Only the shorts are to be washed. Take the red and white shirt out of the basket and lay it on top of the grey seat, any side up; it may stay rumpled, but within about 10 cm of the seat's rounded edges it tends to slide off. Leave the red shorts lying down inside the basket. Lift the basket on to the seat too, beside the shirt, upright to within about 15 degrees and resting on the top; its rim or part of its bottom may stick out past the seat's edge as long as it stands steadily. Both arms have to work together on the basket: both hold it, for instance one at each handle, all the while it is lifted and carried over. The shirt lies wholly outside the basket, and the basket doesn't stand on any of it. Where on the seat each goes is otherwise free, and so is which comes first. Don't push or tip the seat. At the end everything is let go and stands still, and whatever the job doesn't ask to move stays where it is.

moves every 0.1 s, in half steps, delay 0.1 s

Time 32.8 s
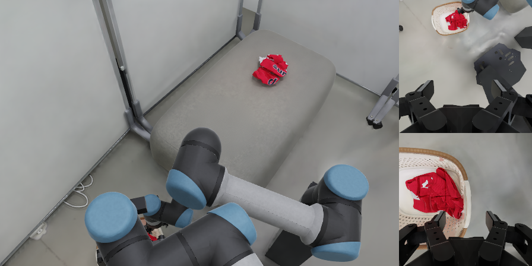C557 R451864358500600500591500542061 L461697290499600499597501522085

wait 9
R499498501
R497496503
R499498501
hold
hold
hold
L497500503
L487504516
L473508533
L454516555500498500500
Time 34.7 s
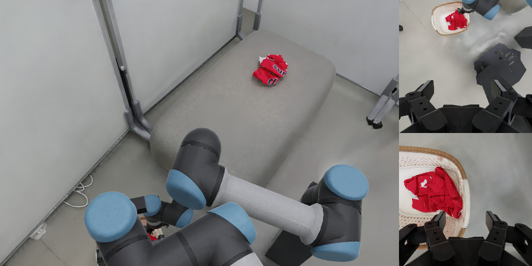C557 R451864358500600499591500542061 L461697290499600499597501522085

L433526580
L413540602500494500500
L392558621500494500500
L372580638500492500500
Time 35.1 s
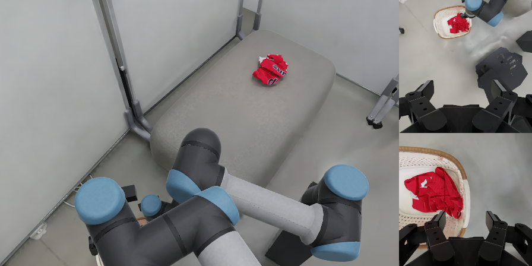C557 R451864358500600500591500542061 L454700299499600499597501524085

L355604649500492500500
L340634656500492500500
L373612619
L363636618503494500500
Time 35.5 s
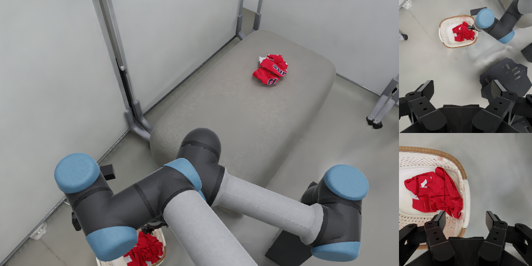C557 R451864358500600500591500542061 L438711316500600499596501527085

L355666615503494500500
L384638591
L372672593500494500500
L362708588500492500500
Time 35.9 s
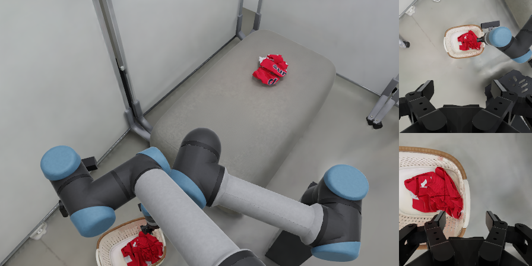C557 R451864358500600500591500542061 L422728329500600499596501529085

L390672568500494500500
L380712564500494500500
L377746553500492500500
L403704539
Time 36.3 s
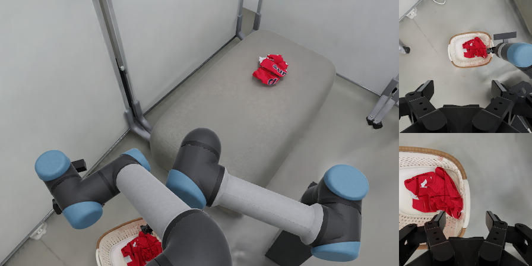C557 R451864358500600500591500542061 L407751339500600499595500532085

L400740530500494500500
L404768515500494500500
L427718509
L429748495500494500500
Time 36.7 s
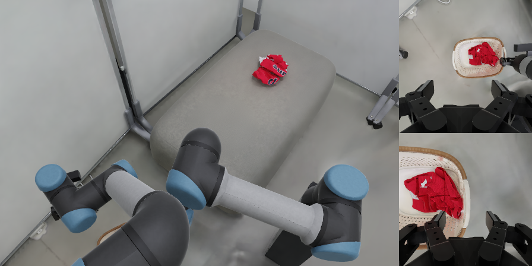C557 R451864358500600500591500542061 L395779343500600499594500534085

L438768481500494500500
L453716479
L459736468500494500500
L470746456501494499500
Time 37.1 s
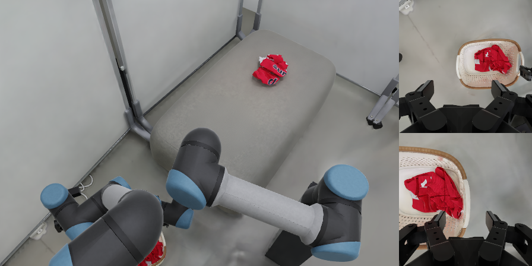C557 R451864358500600500591500542061 L387808342500600499593500537085

L480760444501494499500
L488704452
L497698446500496500500
L504682445500496500500
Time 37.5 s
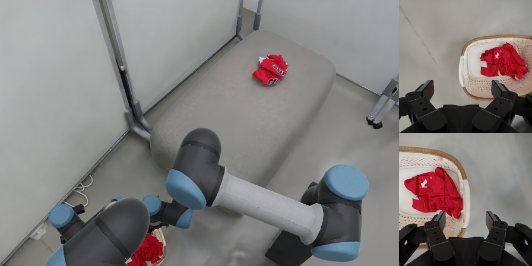C557 R451864358500600500591500542061 L384836336500600500592500539085

L507670445
L508650449
L510614459500496500500
L506576472
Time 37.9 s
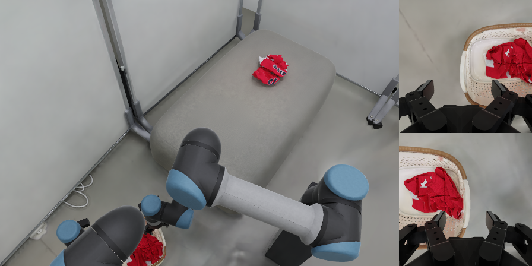C557 R451864358500600500591500542061 L385856330500600500592500540085

L504546482
L501524490
L501514496
L500508497
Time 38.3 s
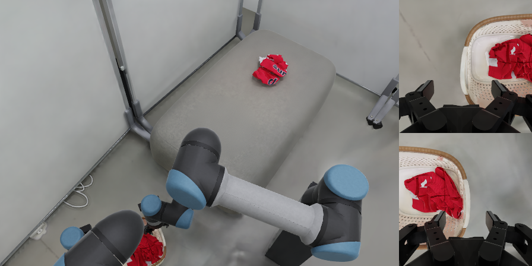C557 R451864358500600500591500542061 L385863328500600500591500541085

L501506499
L501504499
hold
hold
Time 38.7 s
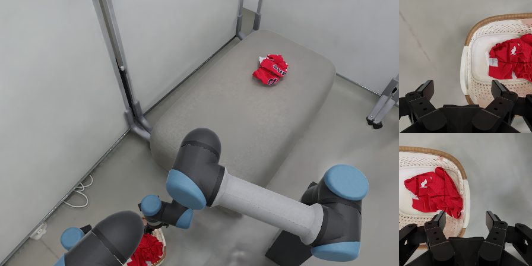C557 R451864358500600500591500542061 L385864328500600500591500541085

hold
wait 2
R501512501500502500495 L500510500500502500483
R503522500500502500495 L500520500500502500483
R504532501500502500495 L500530500500502500483
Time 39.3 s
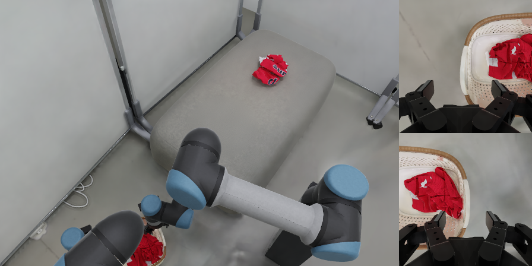C557 R452864358500600500591500542061 L385864328500600500591500541085

R504528501 L500526500
R504530501501502501493 L500528500500500500478
R504530501501502501495 L500528500500500500483
R503532503501502501495 L500528500500500500483
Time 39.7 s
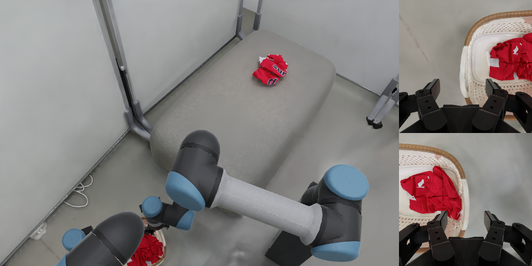C557 R452868357500600500591500542056 L386868327500600500591500541068

R503532503500502500495 L500528500500500500483
R503526503 L500524500500500500494
R501526501500500500490 L499522501500500500490
R500524503500500500490 L499522501500500500490
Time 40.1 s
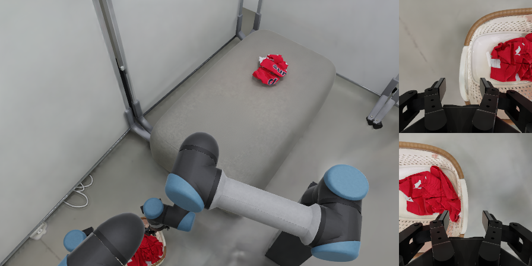C557 R453871357500600500591500541051 L386871327500600500591500541051

R499522501500500500490 L499520501500500500490
R499522501 L500520500
R499520501 L500518500
R499518501 L501518501
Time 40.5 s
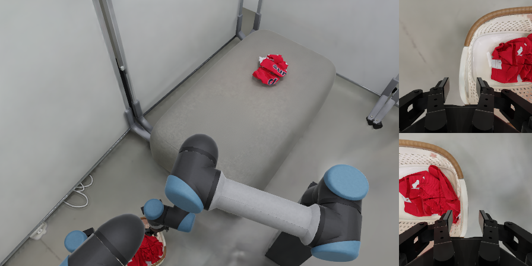C557 R453874357501600500591500541041 L386873327500600500591500541041

R499516501 L500516500
R499514501 L500512500
R499512501501500501495 L499512501501500501495
R499512501501500501495 L499510501501500501495
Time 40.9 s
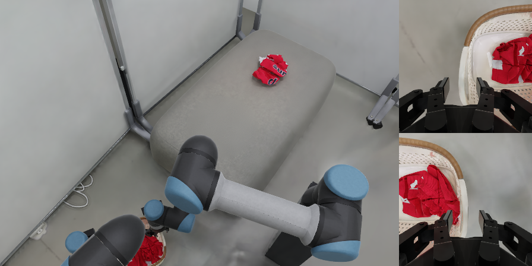C557 R453876357501600500591500541041 L386875327500600500591500541041

R499510501501500501495 L499510501500500500495
R499510501 L500510500
R499510501 L500510500
R499510501 L501510501
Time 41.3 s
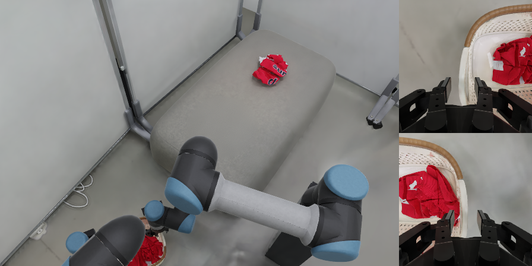C557 R453877358500600500591500541036 L385876328500600500591500541036

R499510501 L501510501
R499508501 L501508501
R497508500500500500495 L501506499500500500494
R497508500500500500495 L501506499500500500494
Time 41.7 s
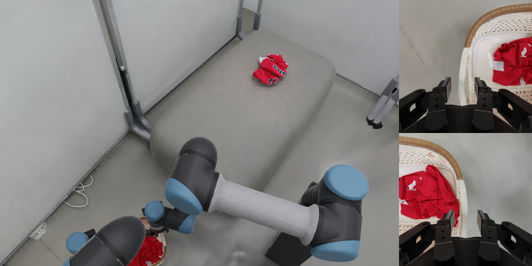C557 R453878358500600500591500541036 L385877328500600500591500541036

R497508500500500500495 L501508499500500500494
R499508501 L501508501
R500508500 L501508501
R500508500500500500494 L500508500500500500495
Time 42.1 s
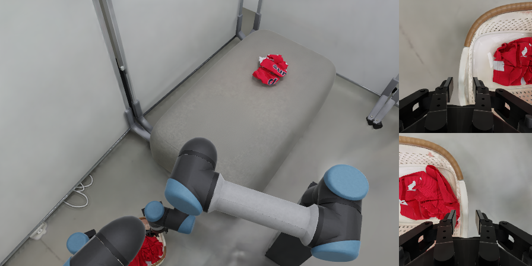C557 R453879358500600500591500541031 L386878327500600500591500541030

R500508500500500500494 L500506500500500500495
R500506500500500500469 L499504501500500500470
R499504501499500501469 L499502501500500500470
R499502501499500501473 L499502501500500500473
